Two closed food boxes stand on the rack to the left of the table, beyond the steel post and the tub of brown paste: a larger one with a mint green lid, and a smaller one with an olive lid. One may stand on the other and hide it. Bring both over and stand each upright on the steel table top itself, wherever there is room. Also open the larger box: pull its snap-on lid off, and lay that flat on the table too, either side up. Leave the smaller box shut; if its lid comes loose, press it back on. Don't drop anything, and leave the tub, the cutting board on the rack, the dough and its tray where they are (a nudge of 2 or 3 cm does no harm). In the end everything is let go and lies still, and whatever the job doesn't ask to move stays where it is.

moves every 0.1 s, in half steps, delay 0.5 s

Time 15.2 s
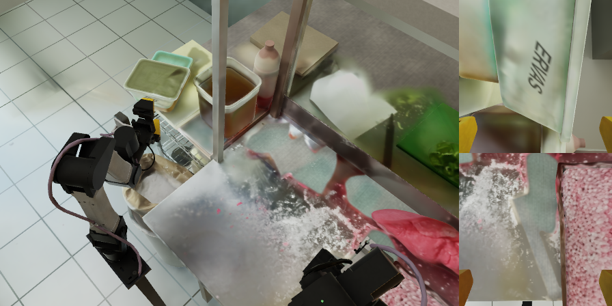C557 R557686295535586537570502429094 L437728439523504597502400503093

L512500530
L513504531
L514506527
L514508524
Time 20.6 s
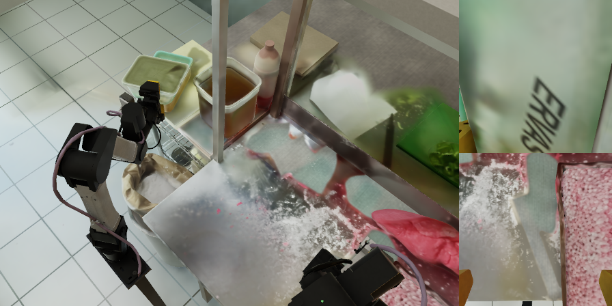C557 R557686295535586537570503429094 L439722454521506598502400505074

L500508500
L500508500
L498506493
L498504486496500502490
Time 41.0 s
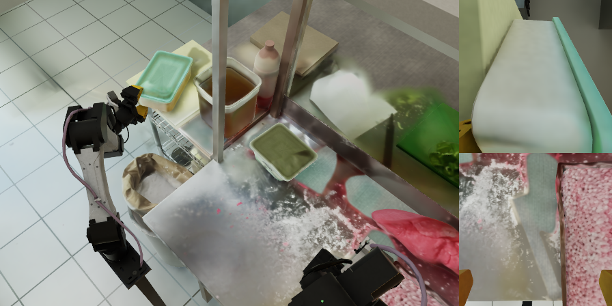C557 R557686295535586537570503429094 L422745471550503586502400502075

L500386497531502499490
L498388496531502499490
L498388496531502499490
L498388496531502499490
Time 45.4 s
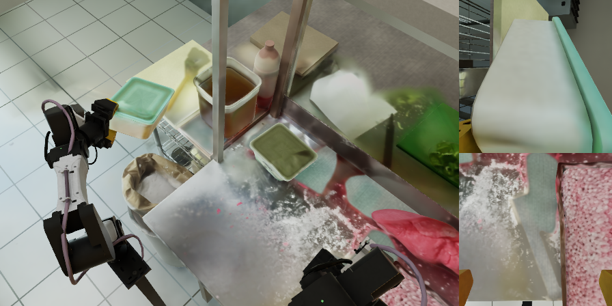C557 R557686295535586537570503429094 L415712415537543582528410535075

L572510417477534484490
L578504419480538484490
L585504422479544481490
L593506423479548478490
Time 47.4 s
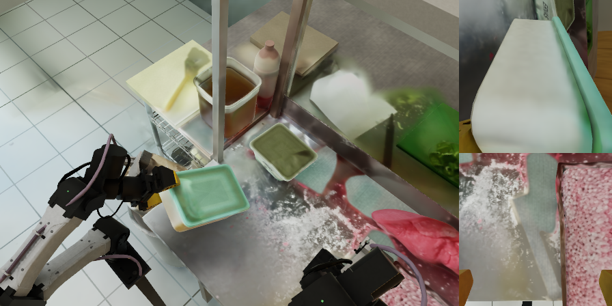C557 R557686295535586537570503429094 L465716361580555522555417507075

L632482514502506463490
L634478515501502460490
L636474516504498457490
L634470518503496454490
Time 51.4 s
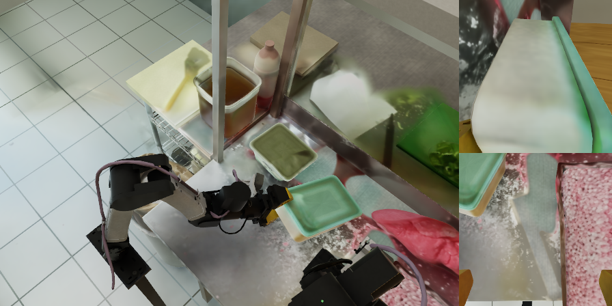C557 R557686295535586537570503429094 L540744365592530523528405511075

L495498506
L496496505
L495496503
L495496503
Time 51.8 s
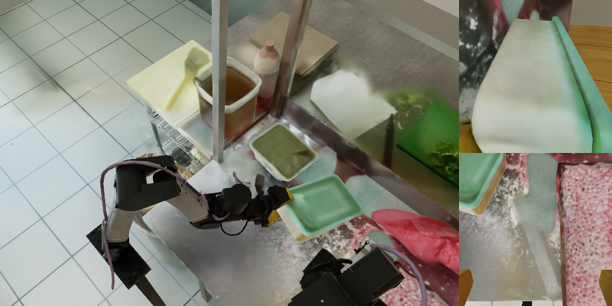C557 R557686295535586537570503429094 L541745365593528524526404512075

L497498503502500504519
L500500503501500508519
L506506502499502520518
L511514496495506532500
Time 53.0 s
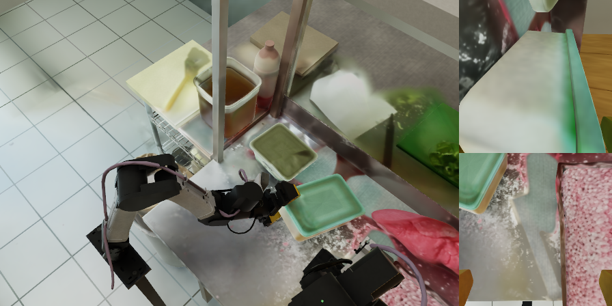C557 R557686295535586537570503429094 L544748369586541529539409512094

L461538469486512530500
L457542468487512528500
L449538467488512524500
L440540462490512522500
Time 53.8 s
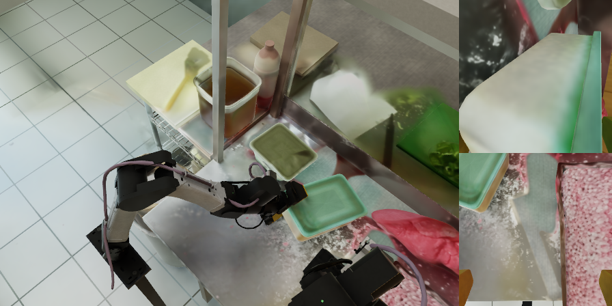C557 R557686295535586537570503429094 L546750369578557527555418514094

L458544438496492502500
L457552448493490505500
L456556465495486509500
L454568465496486512500
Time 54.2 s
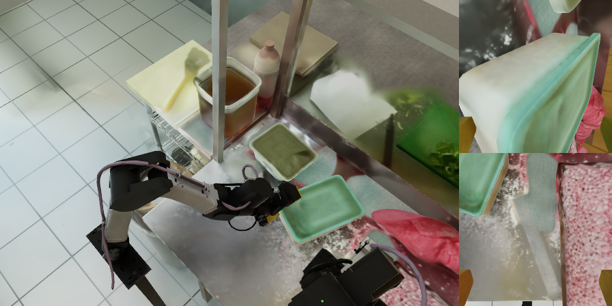C557 R557686295535586537570503429094 L541747367581551529550414513094

L456574462497488513500
L458584466498492519500
L464586468498494519500
L467590471498496522500
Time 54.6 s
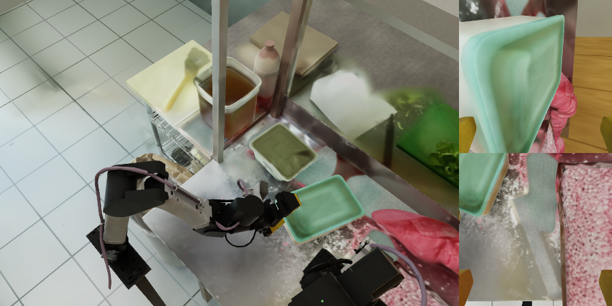C557 R557686295535586537570503429094 L542741360587534536532406512094

L471592472503498512500
L475596477508498506500
L477602484512502507500
L479604488514504514500
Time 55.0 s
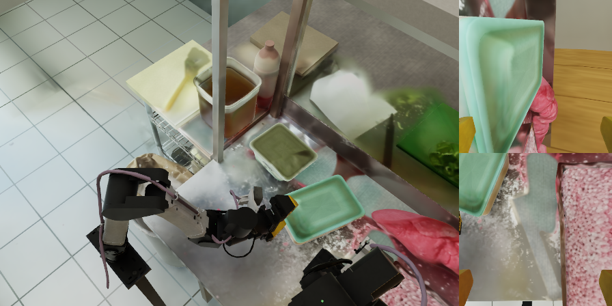C557 R557686295535586537570503429094 L540737356587523544520403511094

L482606488512508527500
L484610487510510539500
L486614486506510546500
L487618484506512551500
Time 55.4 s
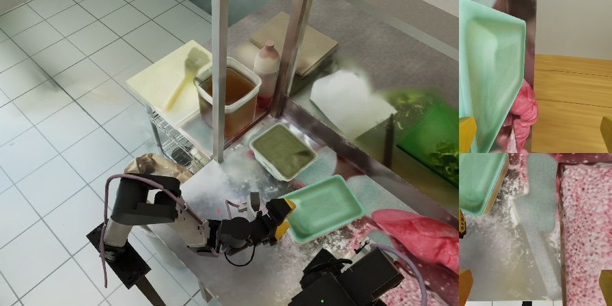C557 R557686295535586537570503429094 L540734354587508549504401510094

L487626484506512553500
L488630486505512555500
L490622487504510552500
L496604486504510547500
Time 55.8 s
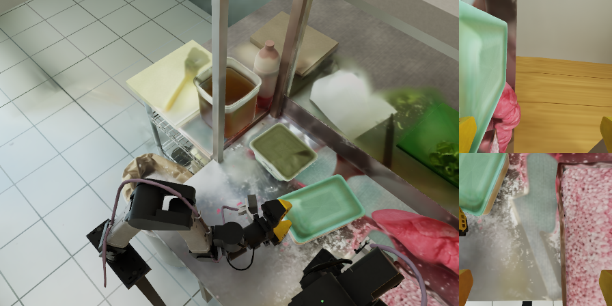C557 R557686295535586537570503429094 L539732354586494552489401507094

L497602488504508547500
L498600490504508547500
L496598492504506547500
L497594495502504545500
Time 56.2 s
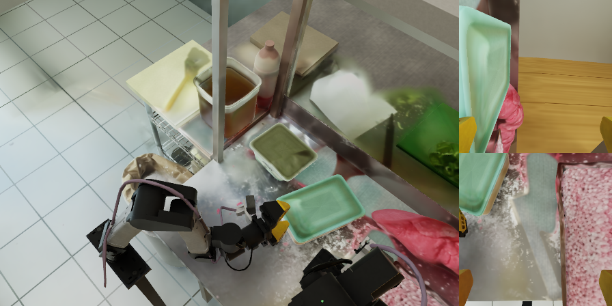C557 R557686295535586537570503429094 L538734354586496551492400506094

L496560499502500532500
L499530502501498521500
L499518504502498514500
L500508503501498508500
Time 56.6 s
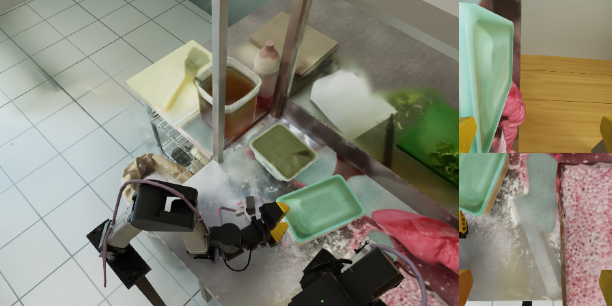C557 R557686295535586537570503429094 L538740353588502548499400505094

hold
L503492503
L503492503
L513492513500508497460
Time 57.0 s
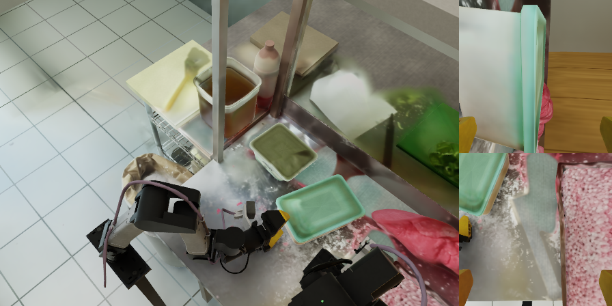C557 R557686295535586537570503429094 L537747352587511547511401504094

L522494523501518496460
L524492522502518491460
L522492518503512490460
L518494499503510487460
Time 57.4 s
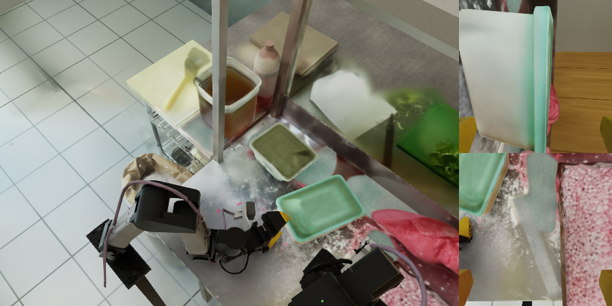C557 R557686295535586537570503429094 L537748352587514547514401504094

L517496495504508485474
L515496497504506485490
L517496498504506485491
L517496498504506488491
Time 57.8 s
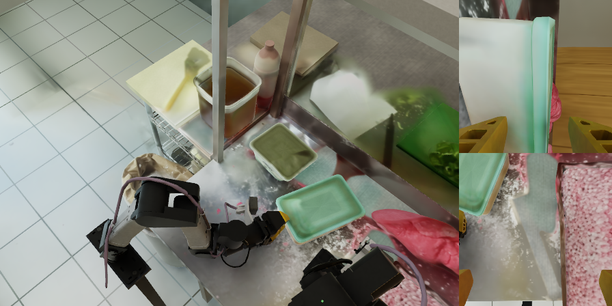C557 R557686295535586537570503429094 L539749356589515543515401503026

L518496499503506490491
L516490500503506493491
L516486500501506496491
L516472500500506500491
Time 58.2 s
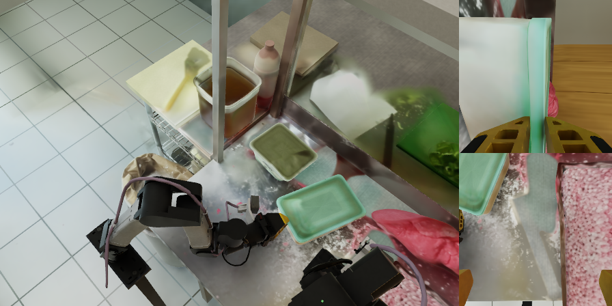C557 R557686295535586537570503429094 L540748356590512542512401503010

L516460500497506503491
L514442498500504500491
L511428499501504496491
L510426498502504488491
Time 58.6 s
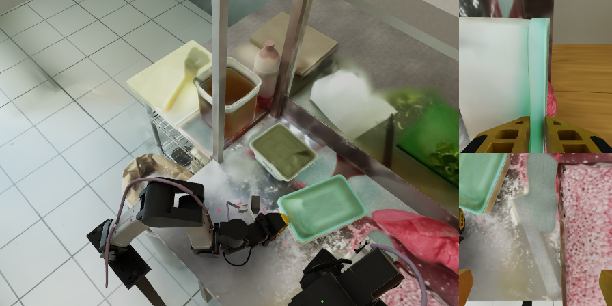C557 R557686295535586537570503429094 L541748356590511542511401502010

L510424498504504483491
L510436498502504481491
L508454499503502484491
L507464501503502487491
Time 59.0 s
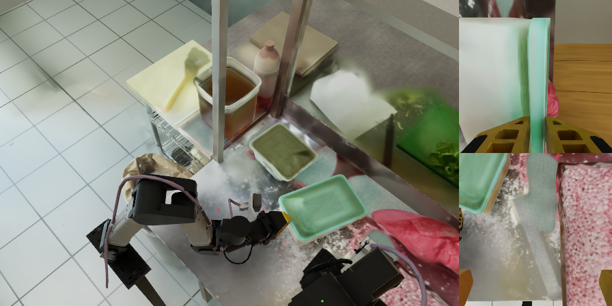C557 R557686295535586537570503429094 L541746356590516541516401503010

L507462501501502486491
L507462501501502486491
L507462501501502486491
L507462503501500486491
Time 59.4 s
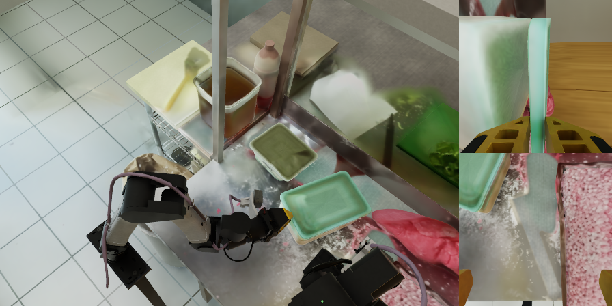C557 R557686295535586537570503429094 L541740356590515541515401502010

L507464503501500486491
L506468505500500487491
L503476503500500490491
L500484503501498493491
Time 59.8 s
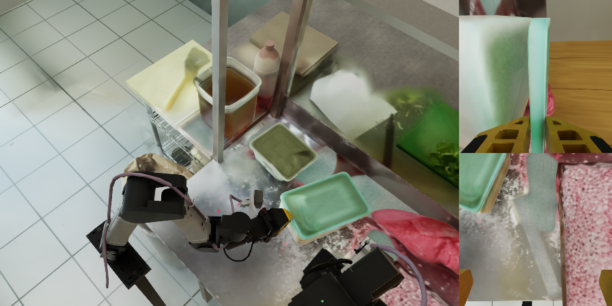C557 R557686295535586537570503429094 L541740355591515540515401502010

L500494503
L499500502
hold
L499506502
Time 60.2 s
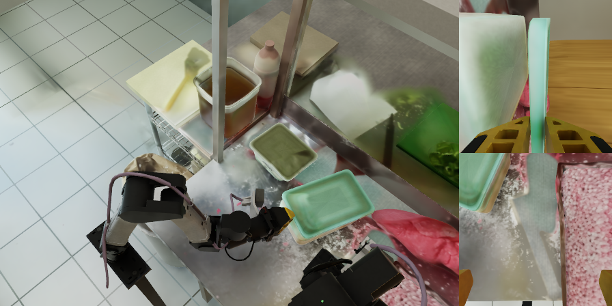C557 R557686295535586537570503429094 L542737355591511540511401501010

L499508502
L500506500
L496506492499502504491
L494506482
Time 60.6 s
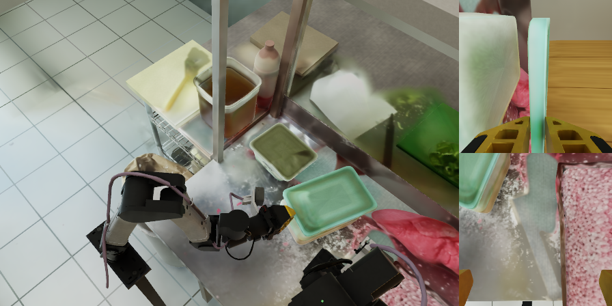C557 R557686295535586537570503429094 L542735356591508540508400501010

L484504462498508506491
L474504443497512507491
L463508422496518512491
L456520414496518517491
L455530415497518520491
L454536417495518522491
L453540421495516522491
L450542424497516523491
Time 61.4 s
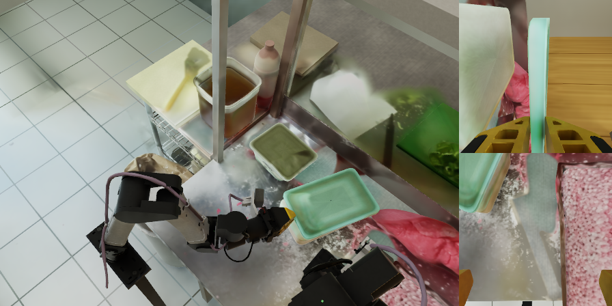C557 R557686295535586537570503429094 L541731349594506535506400501010

L450542424497514523491
L449544426497514523491
L445550428497514526491
L441558432497512529491
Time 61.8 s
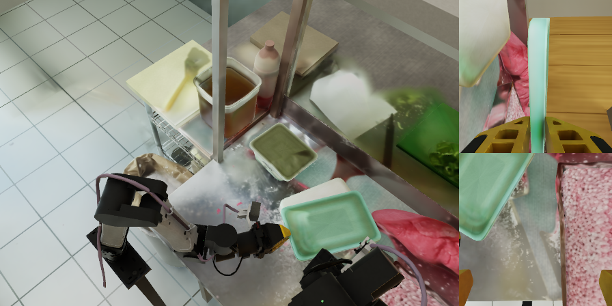C557 R557686295535586537570503429094 L536729335597508524508400500010

L440570444498508532491
L438576453499504533491
L439584467501500534491
L442584479501498534491
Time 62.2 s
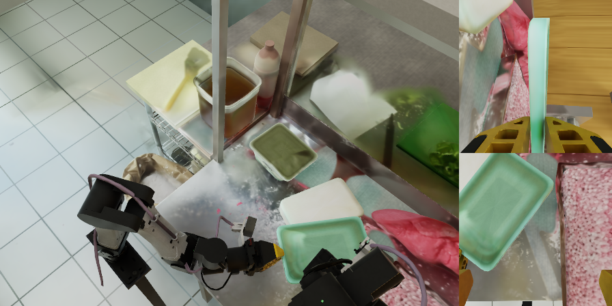C557 R557686295535586537570503429094 L531729322598511513511401500010

L454574494502496530491
L459570500502494527491
L460568502503494525491
L462566500502494522491
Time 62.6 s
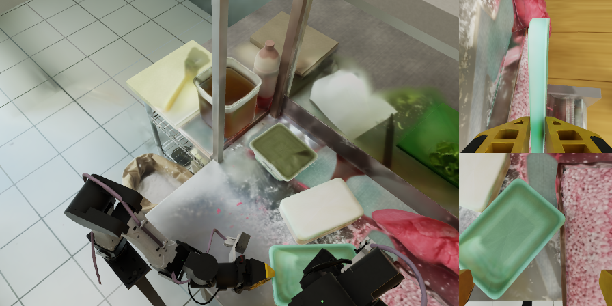C557 R557686295535586537570503429094 L525733311598519506519402500010

L462566503504496524491
L465564505505494522491
L467566507505494522491
L468564508505496522491
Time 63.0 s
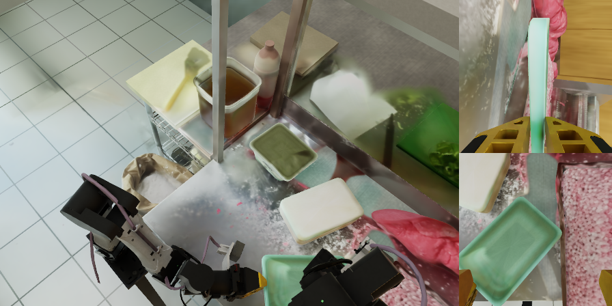C557 R557686295535586537570503429094 L522737308597525506525403501010

L468568511505496522491
L468572511507496523491
L470570509508496522491
L471566510508496522491
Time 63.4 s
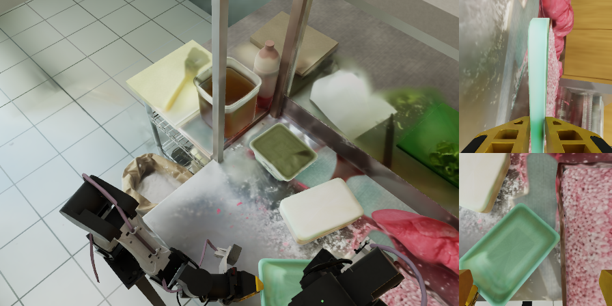C557 R557686295535586537570503429094 L520739307596528506528404502010

L471566510508496522491
L473566512508496522491
L473566512509496520491
L473566512509496520491
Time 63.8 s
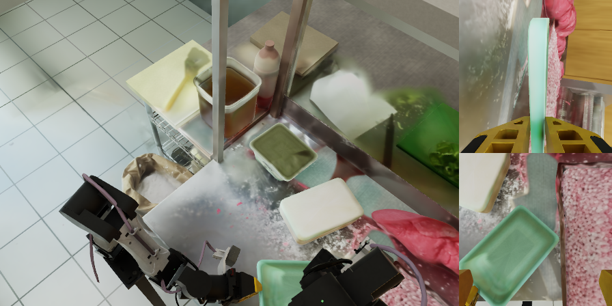C557 R557686295535586537570503429094 L519740306596529506529404503010

L476558511508496519491
L485536509506498512491
L493514505503498505491
L499504502
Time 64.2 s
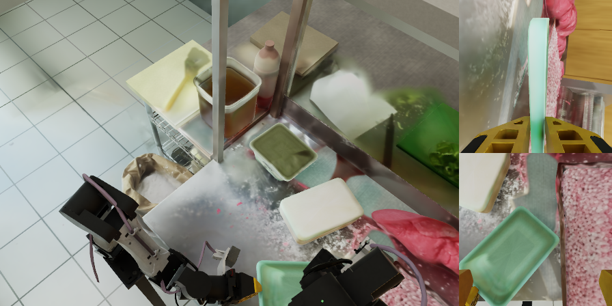C557 R557686295535586537570503429094 L518741306595530506530405504010

hold
hold
hold
hold
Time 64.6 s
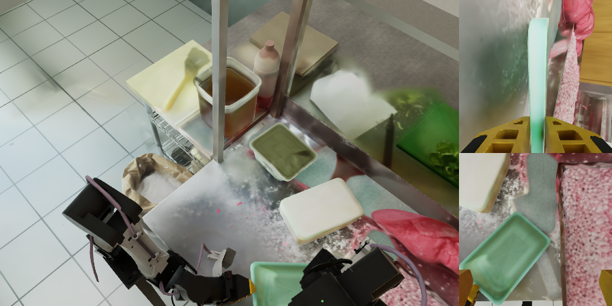C557 R557686295535586537570503429094 L515748308593537508537407501010

hold
L503500500499500504540
L506504499498500509540
L510510500498500519540
L515508497494500526540
L511506493493502528539
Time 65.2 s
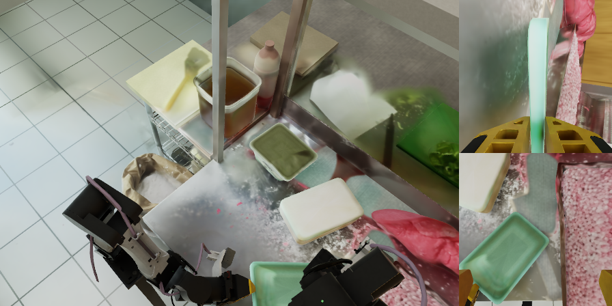C557 R557686295535586537570503429094 L515748308592537509538407500010

L500510497492502529521
L477502500494502521500
L464490500494502513500
L461460497496502499500
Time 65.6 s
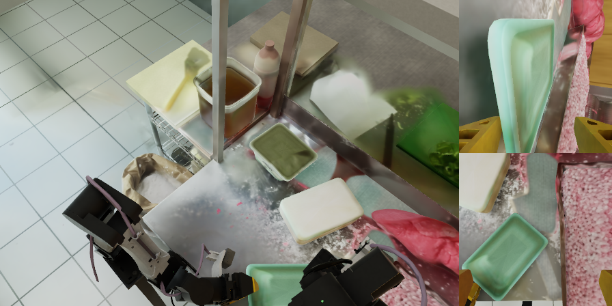C557 R557686295535586537570503429094 L515751308589544510544410499073

L457442496496502492500
L463432498499502492500
L472422506500498490500
L481434511
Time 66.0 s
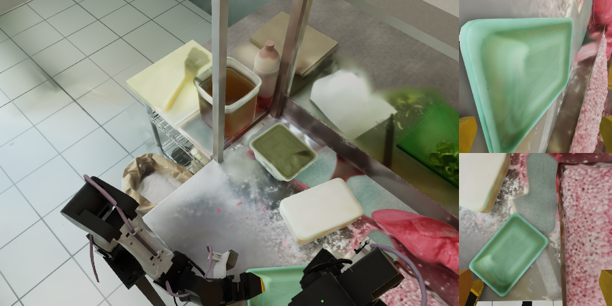C557 R557686295535586537570503429094 L514753308584553510554416501093

L490446510
L495466506
L500472503
L500478503
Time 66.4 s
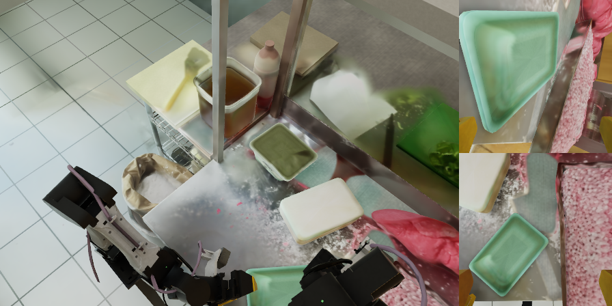C557 R557686295535586537570503429094 L509742306587548506548413502093

L503476500
L504472498
L504472498
L504474498
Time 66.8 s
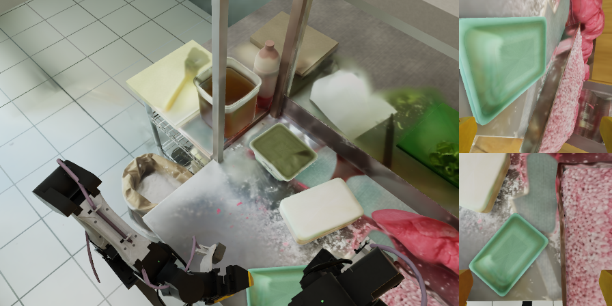C557 R557686295535586537570503429094 L508739307587549508549413501093

L503484500
L502494501
hold
hold
